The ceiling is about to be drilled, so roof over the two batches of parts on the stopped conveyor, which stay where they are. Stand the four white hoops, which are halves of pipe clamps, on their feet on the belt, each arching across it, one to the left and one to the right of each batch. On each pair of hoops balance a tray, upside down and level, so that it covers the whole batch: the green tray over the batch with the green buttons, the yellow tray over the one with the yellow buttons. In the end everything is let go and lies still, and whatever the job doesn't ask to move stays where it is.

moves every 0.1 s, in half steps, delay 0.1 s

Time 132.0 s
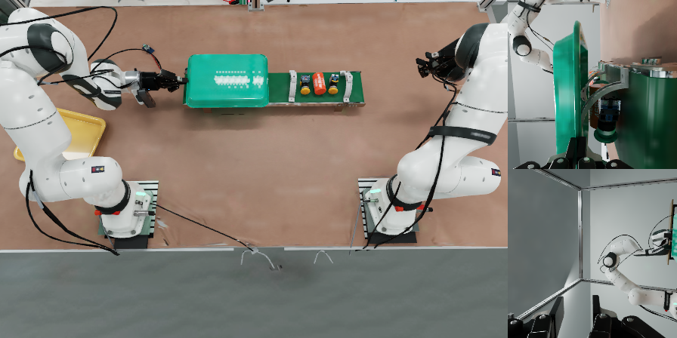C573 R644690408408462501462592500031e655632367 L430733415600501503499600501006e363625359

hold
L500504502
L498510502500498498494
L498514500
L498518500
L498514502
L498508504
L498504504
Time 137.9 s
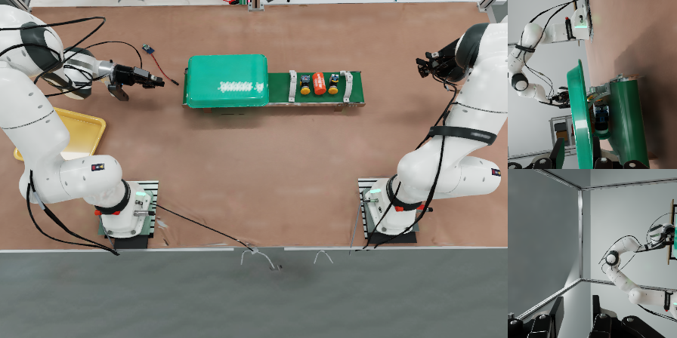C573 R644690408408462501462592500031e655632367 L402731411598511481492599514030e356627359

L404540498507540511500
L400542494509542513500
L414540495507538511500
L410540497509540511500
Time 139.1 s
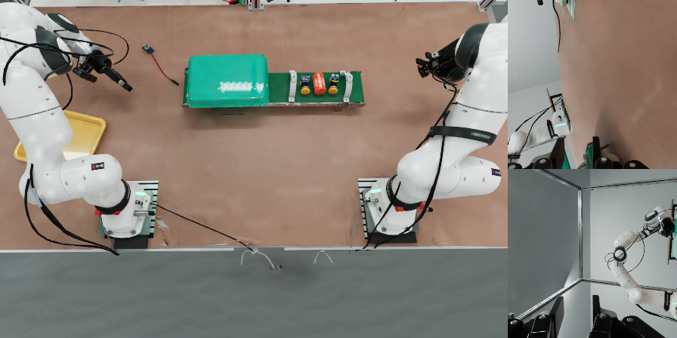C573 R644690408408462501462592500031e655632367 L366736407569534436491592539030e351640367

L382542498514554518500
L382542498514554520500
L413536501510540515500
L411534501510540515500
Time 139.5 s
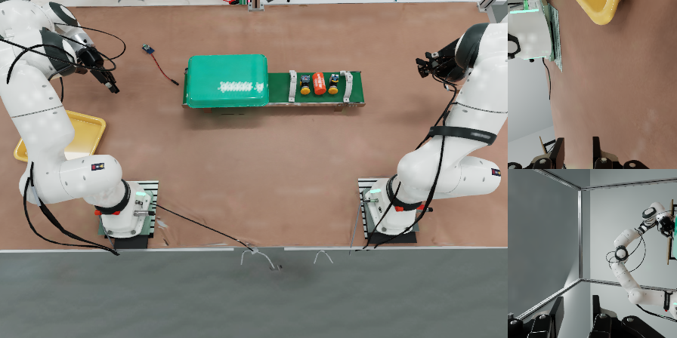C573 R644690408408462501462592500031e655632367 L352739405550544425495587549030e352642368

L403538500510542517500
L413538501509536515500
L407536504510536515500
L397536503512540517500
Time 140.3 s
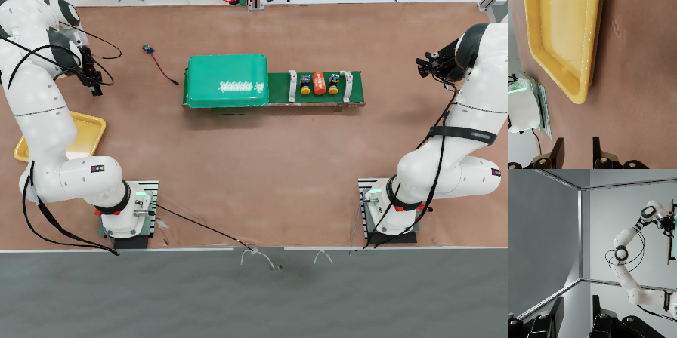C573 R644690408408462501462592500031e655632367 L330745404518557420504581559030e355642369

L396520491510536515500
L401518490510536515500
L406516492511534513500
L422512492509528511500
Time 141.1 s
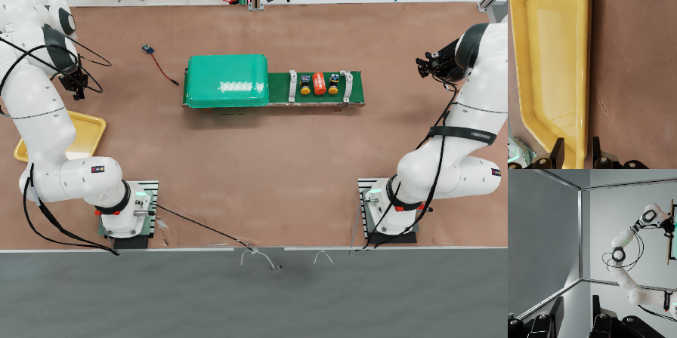C573 R644690408408462501462592500031e655632367 L310748401495565424513576564030e356636366

L458506502503520510500
L460506502503518510500
L459504504503518508500
L459504504505518509500
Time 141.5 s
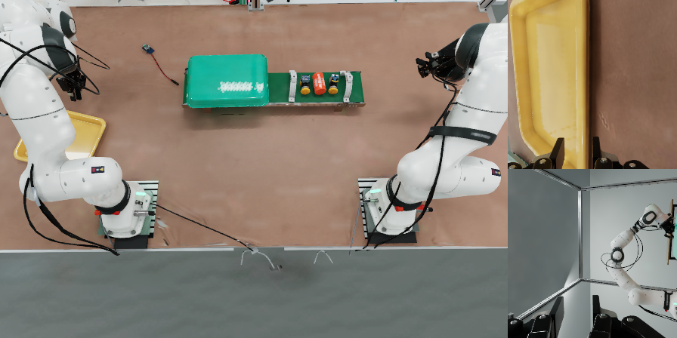C573 R644690408408462501462592500031e655632367 L306749401489566426516575564030e357634365

L461504504503516508500
L467502505503512508500
L473500505501510506500
L477502508501510506500
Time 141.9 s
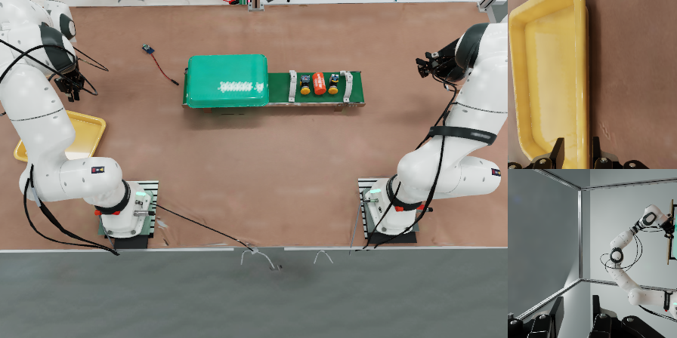C573 R644690408408462501462592500031e655632367 L304749400487567427517574565030e357633364

L477502510501510506500
L477502510501510506500
L477502510501510506500
L483502508499506506500
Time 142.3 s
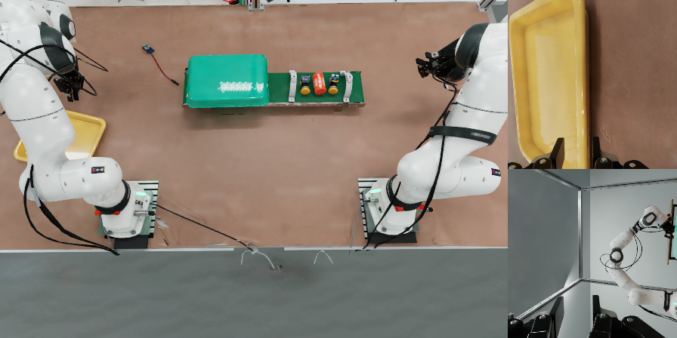C573 R644690408408462501462592500031e655632367 L303749401484567428517574565030e357633364

L489502505
L494502503
L496502502
L496504502
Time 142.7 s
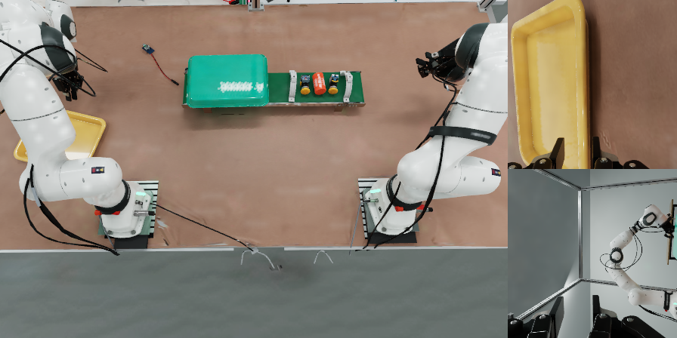C573 R644690408408462501462592500031e655632367 L302749401482567428518574565030e358633364

L498504502
L498504502
L500504502
L500504502
L500504502
L500504504
L500502504
L500500504
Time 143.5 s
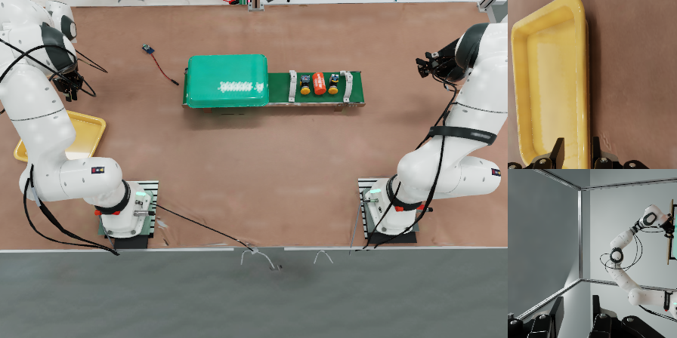C573 R644690408408462501462592500031e655632367 L302749401482567428518575564030e358633365

L500500504
hold
hold
hold
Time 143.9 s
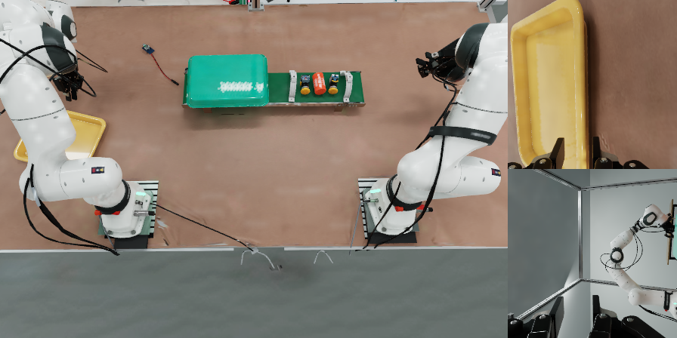C573 R644690408408462501462592500031e655632367 L301749401482567428517574565030e358634365

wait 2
L494516477
L488532461
L488534459
L489540453
L493536453
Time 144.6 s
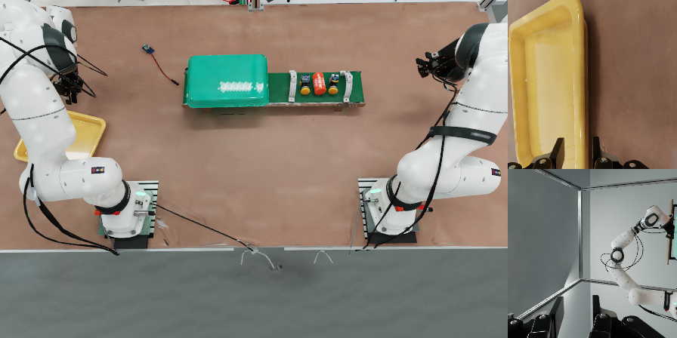C573 R644690408408462501462592500031e655632367 L300754397482566427517575564030e357634365

L492532457
L494528461
L495518469
L497514474
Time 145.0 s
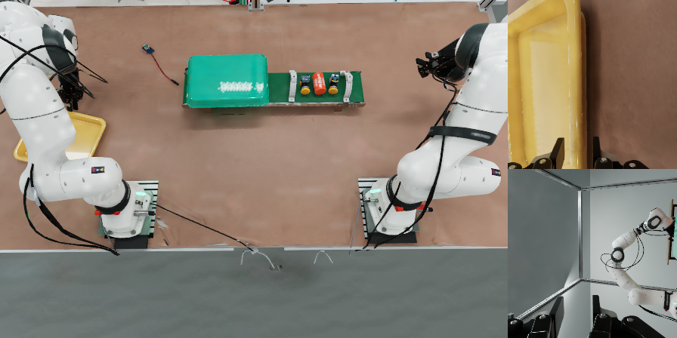C573 R644690408408462501462592500031e655632367 L298758393482566427516575564030e357635365

L498512476
L498512478
L498512476
L498514476
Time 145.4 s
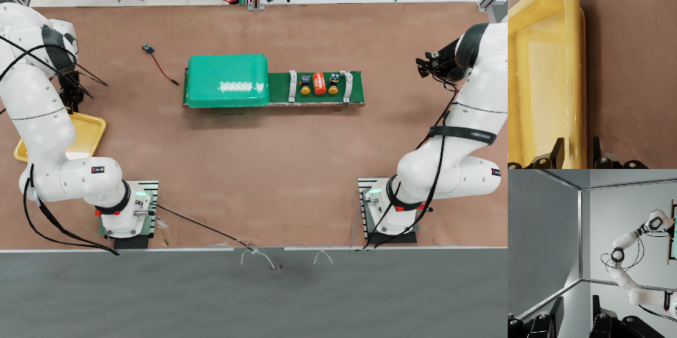C573 R644690408408462501462592500031e655632367 L298760391482566427517575564030e356635365

L497512476
L498508480
L500506484
L501502488
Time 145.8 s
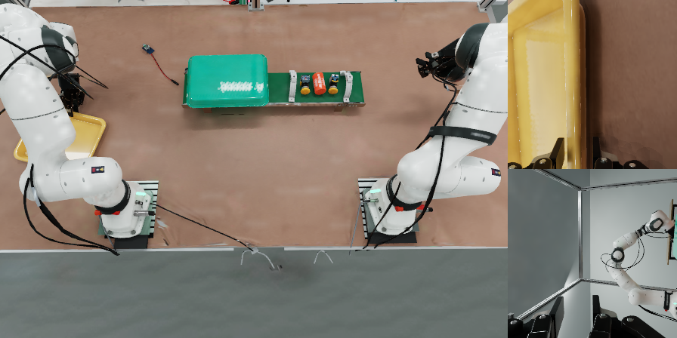C573 R644690408408462501462592500031e655632367 L297762389482566427516575564030e356635365

L501500490
L501500490
L501500490
L503500490
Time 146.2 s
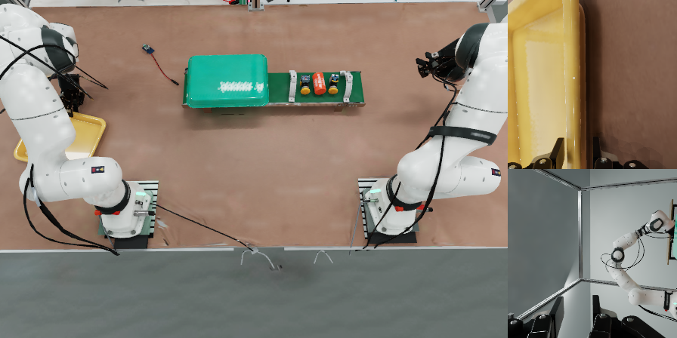C573 R644690408408462501462592500031e655632367 L297762389482566427517575564030e356634365

L505498492
L505496494502500498470
L506496497502500498470
L506496499502500498471
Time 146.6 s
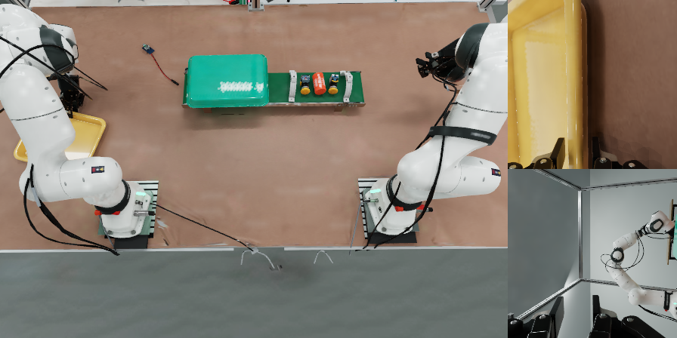C573 R644690408408462501462592500031e655632367 L297762387482566428517575564014e356634364

L504498502500500498486
L504498502500500498486
L504498502500500498486
L504498502
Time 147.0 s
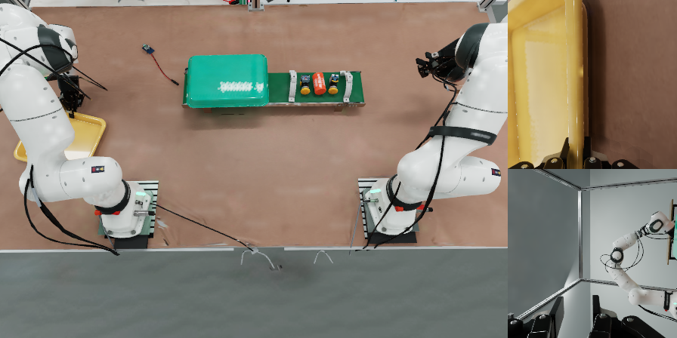C573 R644690408408462501462592500031e655632367 L297762387482567428517574565014e356633364

hold
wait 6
L500470500
L500440500
L500432498
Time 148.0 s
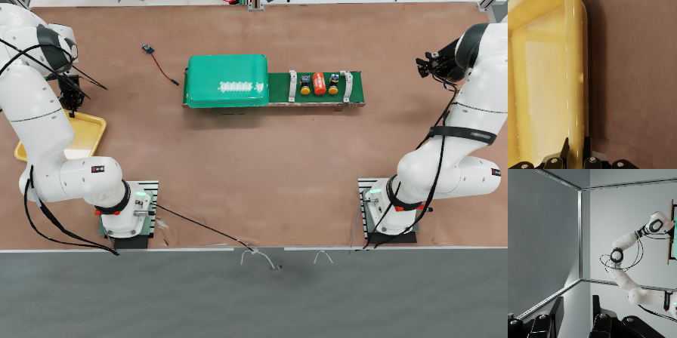C573 R644690408408462501462592500031e655632367 L298760388482567428517574565014e356631363

L498412496494500501490
L499404492488500503490
L497396490481502504490
L492422495483504504490
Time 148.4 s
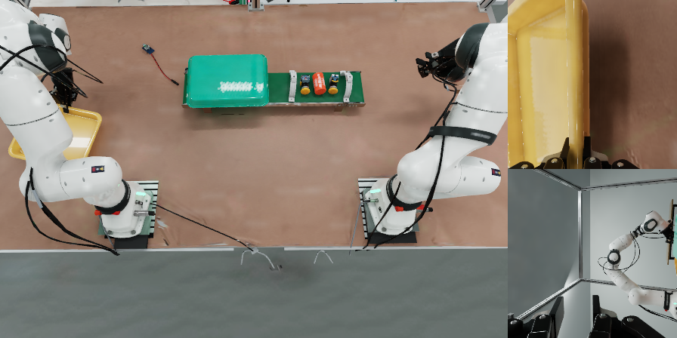C573 R644690408408462501462592500031e655632367 L299748387484565426515576563014e357627360

L494422501481504508490
L496418504477504510490
L498404504471504511490
L495420508475504509490
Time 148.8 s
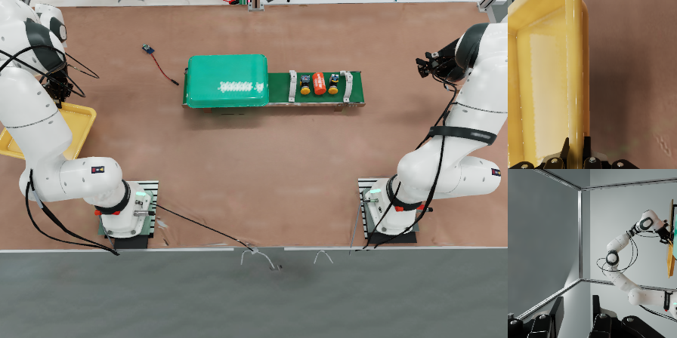C573 R644690408408462501462592500031e655632367 L300736386483558420513582556014e358625358

L497418510475504511490
L499414510475504511490
L501410508471504511490
L499424510475504509490
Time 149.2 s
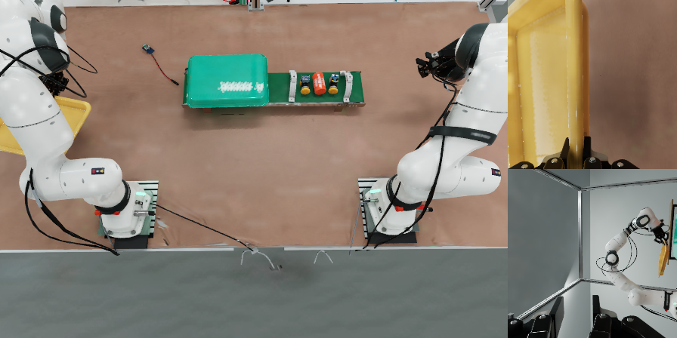C573 R644690408408462501462592500031e655632367 L302723386482548414509588547014e360625359

L497434512477504510490
L495444512479504508490
L495450512479502508490
L493456511481504508490
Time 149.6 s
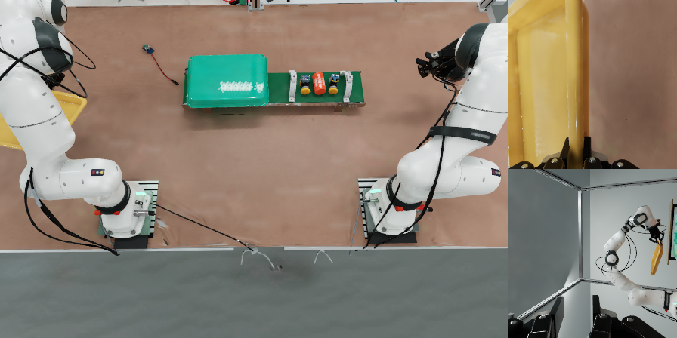C573 R644690408408462501462592500031e655632367 L304714386481541411507591541014e362625359

L493464513483504506490
L493470513483504506490
L493472513485504507490
L491474513485504507490
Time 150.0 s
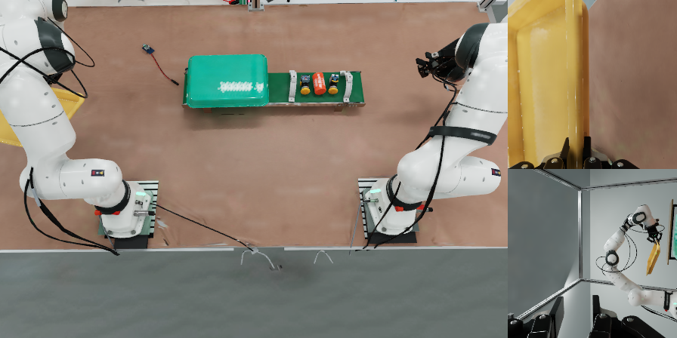C573 R644690408408462501462592500031e655632367 L305709386481537409505593537014e363626360

L491474513485504505490
L493474513485504505490
L492480515487504505490
L490486515489506505490
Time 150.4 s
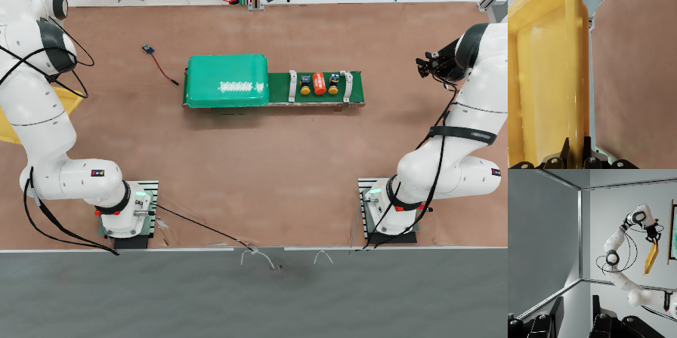C573 R644690408408462501462592500031e655632367 L305707386481534408504594534014e363626361

L488490515492506503490
L489492513492506503490
L489492513492504503490
L489492511492504503490
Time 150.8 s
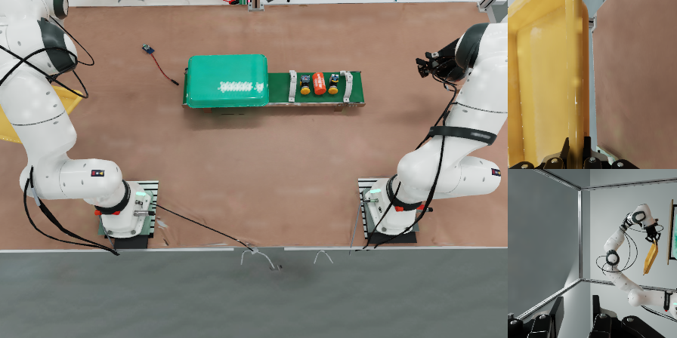C573 R644690408408462501462592500031e655632367 L305706386481533408504594533014e364627361

L491494511492504503490
L495498510494504503490
L499500506
hold
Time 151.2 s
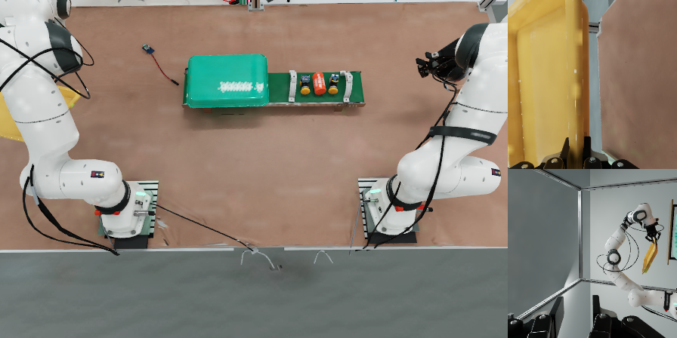C573 R644690408408462501462592500031e655632367 L304706388478530407503595530014e365629363

hold
L496496496
L496496496
L506468497494498501490
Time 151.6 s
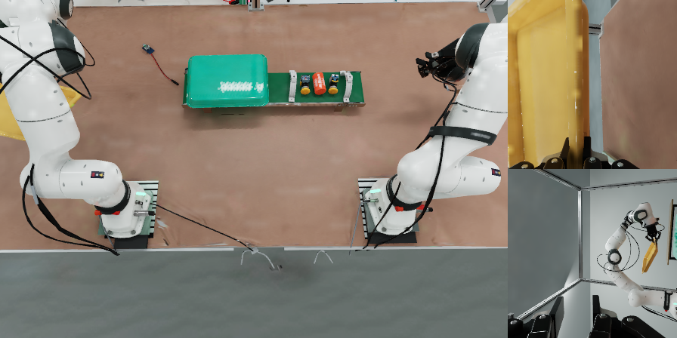C573 R644690408408462501462592500031e655632367 L304705388478529407503596529014e365630364

L516440498486498503490
L522416500481496506490
L519432506485498507490
L521432508483500506490
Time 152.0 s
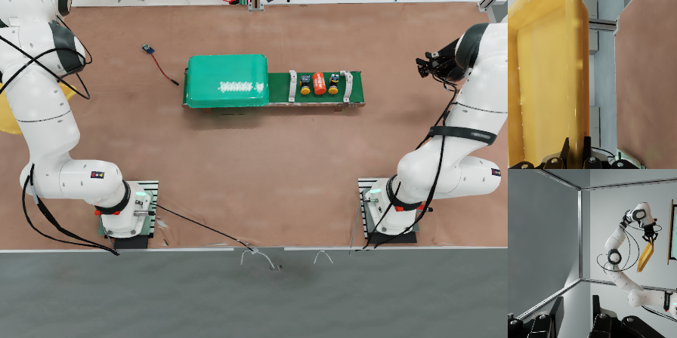C573 R644690408408462501462592500031e655632367 L306695387480521404500598521014e366630364

L521430508479500506490
L521420506475498507490
L517440508479498506490
L517438510479498508490
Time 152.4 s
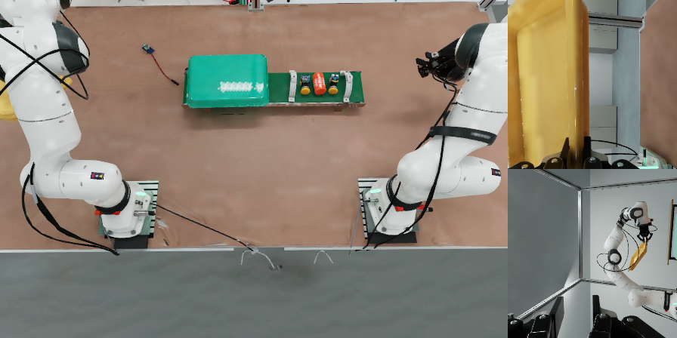C573 R644690408408462501462592500031e655632367 L310682387480510402497599511014e367631364

L517434508479498508490
L519422508475498507490
L515440508481498506490
L517438508481498506490
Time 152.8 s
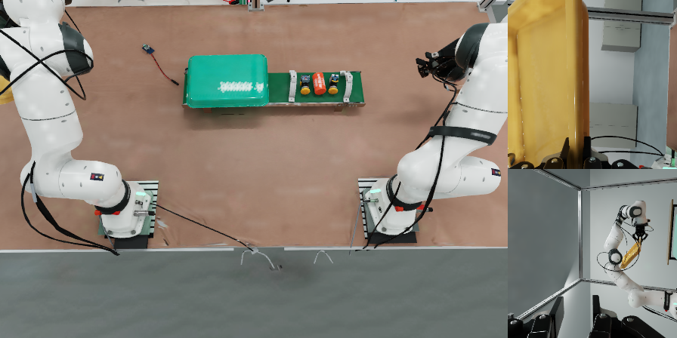C573 R644690408408462501462592500031e655632367 L313670388482498402493600499014e369633365

L517434508479498506490
L519422508475498507490
L515442508479498506490
L528434505475494505490
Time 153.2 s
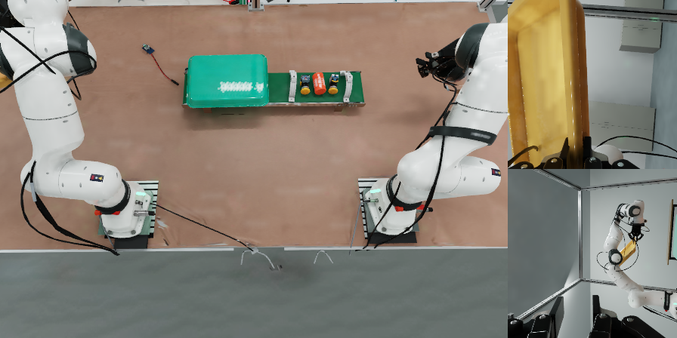C573 R644690408408462501462592500031e655632367 L314660389482489402488599491015e371633366

L538424504473492505490
L544412505469492505490
L538430506474492501490
L544430505474492501482
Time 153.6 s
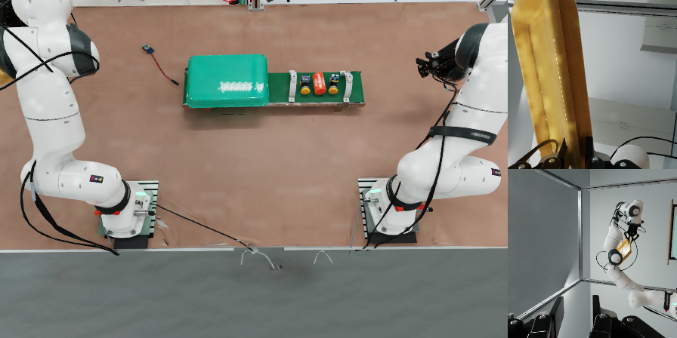C573 R644690408408462501462592500031e655632367 L319649389484478404484597480019e373633366

L548426503472490503481
L554416502470490503480
L546432499472490501479
L553430497472490501478
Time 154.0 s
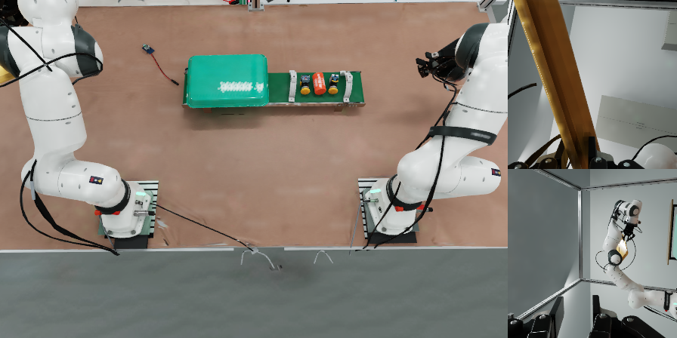C573 R644690408408462501462592500031e655632367 L324639391487468406481594470023e375633366

L561426494470488501477
L567416493466486500476
L557430490472488497475
L562432488472488497473
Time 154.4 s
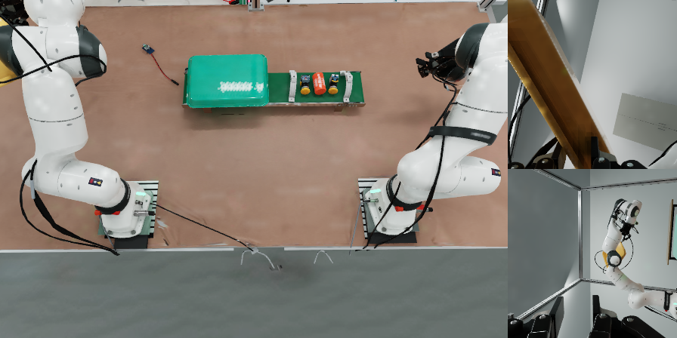C573 R644690408408462501462592500031e655632367 L332630393491457410478589459028e379632365

L568432489470488499472
L575426492468486499472
L561442490472488497471e542466468
L563446490472488497490e546466467
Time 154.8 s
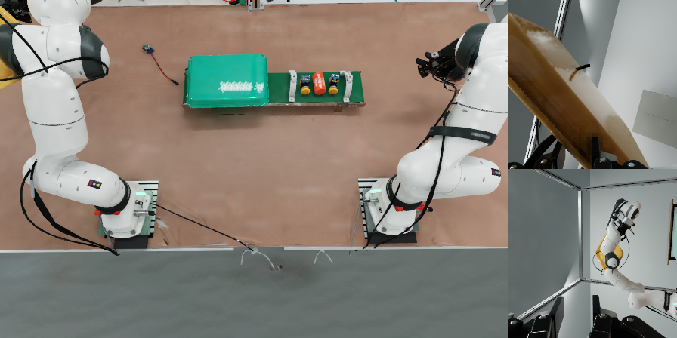C573 R644690408408462501462592500031e655632367 L342621394495447415477583450029e383629362

L569446493468488499490
L577442498464488498490
L557454496470490495490
L555458496470492495472
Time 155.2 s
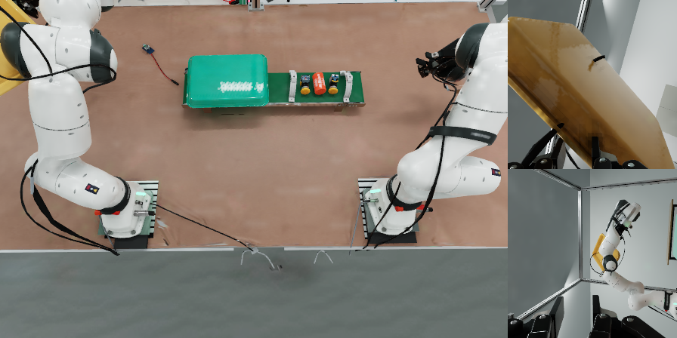C573 R644690408408462501462592500031e655632367 L355614395502438422477576439024e390626359

L553458495470492497476e549466455
L559456496468494499491e558466448
L500500500500500500500
L500500500500500500500
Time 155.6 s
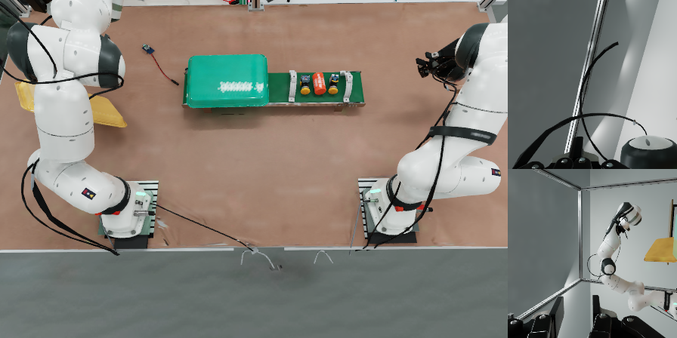C573 R644690408408462501462592500031e655632367 L367609394508432427479570432000e395624355

L477504504
L476506503
L475508505
L477508506
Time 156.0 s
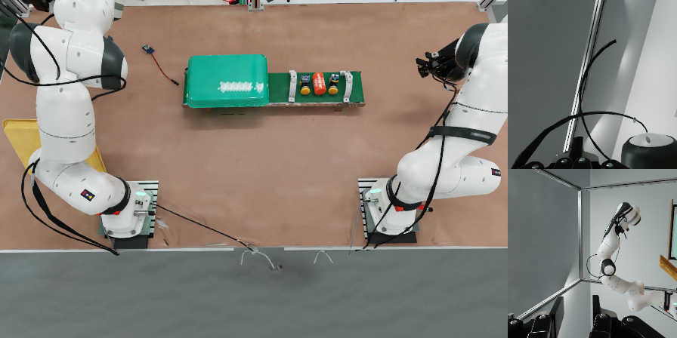C573 R644690408408462501462592500031e655632367 L366609394509434426479572434000e396624355

L479508508
L479508508
L481508508
L481506506
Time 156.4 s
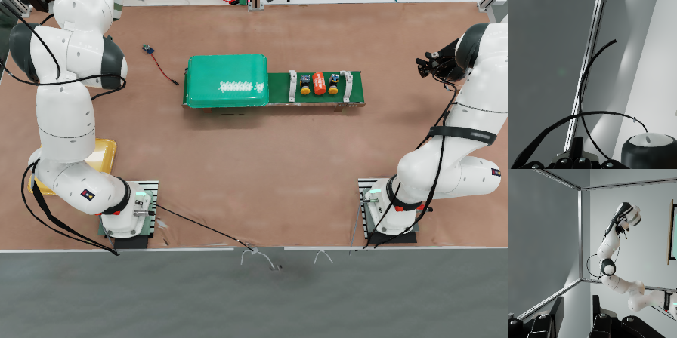C573 R644690408408462501462592500031e655632367 L366609394509433426479571433000e396625355

L488504503
L492502499
hold
hold
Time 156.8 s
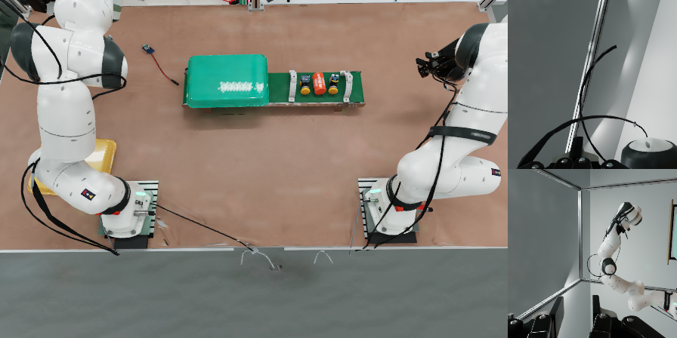C573 R644690408408462501462592500031e655632367 L364610395508432427478571432000e396625356

hold
hold
hold
hold
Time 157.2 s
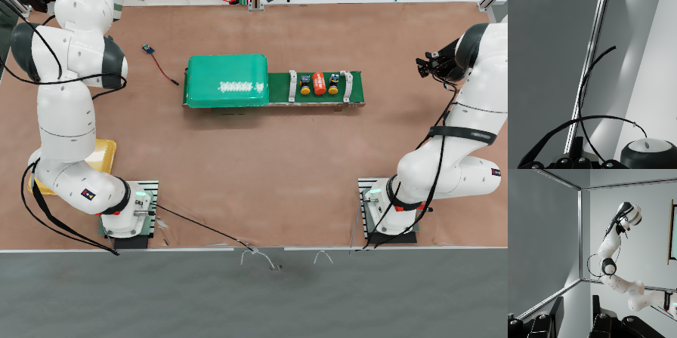C573 R644690408408462501462592500031e655632367 L364610395507433426478571433000e396625356

hold
L484526494510510503540
L471552491517520508540
L469558493521520510540
L468568497525518513540e495540534
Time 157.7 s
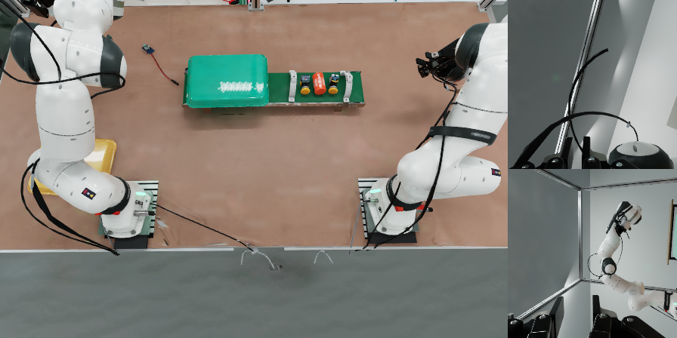C573 R644690408408462501462592500031e655632367 L360615393502437422472574439025e395627357

L468576499527518515540e502550536
L470582503524518517540
L471586505526518521538
L469588505530518523526
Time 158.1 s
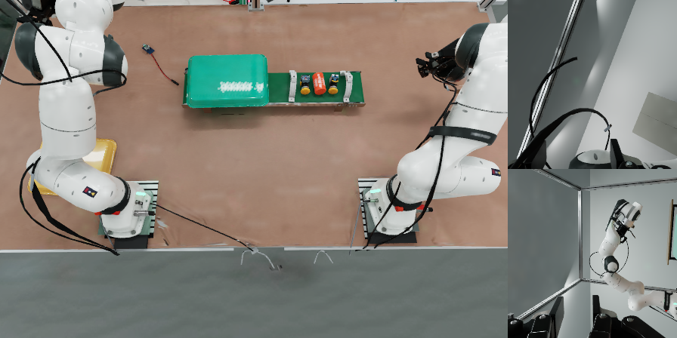C573 R644690408408462501462592500031e655632367 L354627391496448414462580454075e393630361

L471572505526516521514
L470570503530516523500
L468572501534516524500
L476552502528512519500
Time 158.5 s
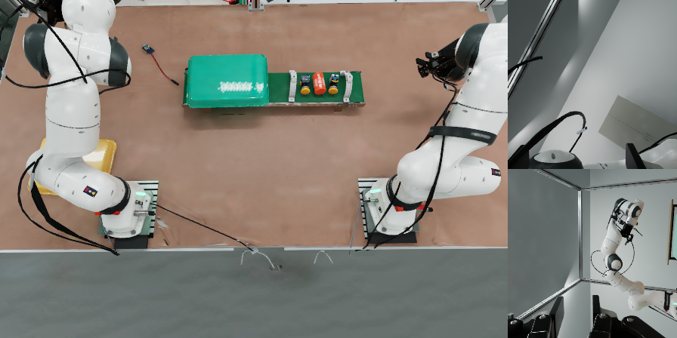C573 R644690408408462501462592500031e655632367 L349640390490462408450582472088e393634364

L476552502530510521500
L472558499534512524500
L468568497539512528500
L466570496541512530500
